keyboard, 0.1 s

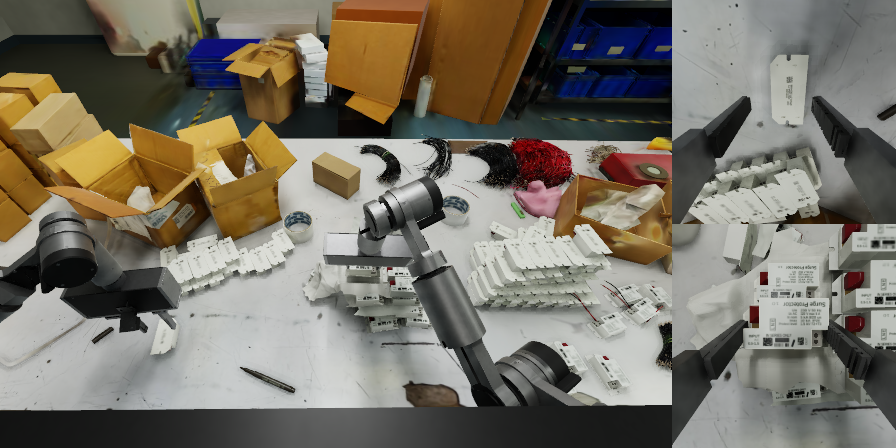R 60 605 414, 2 92 38, 100 0 -5, 62. L -375 640 287, 1 100 -1, -99 0 -12, 51. Base. Head 0 48. Camera 716, 0 75 67, 100 0 0

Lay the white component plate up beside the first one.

R> r13 w1 j6 x41 L> d18 r16 w11 k3 q4 l5
